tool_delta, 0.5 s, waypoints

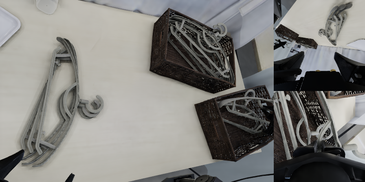R 849 491 184, 23 78 58, 20 -62 76, 10. L 25 438 -27, 51 57 65, -86 28 42, 99. Camera 684, 43 85 31, 89 -45 0

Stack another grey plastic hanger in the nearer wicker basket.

R500468556515513509490 L500500500500500500501
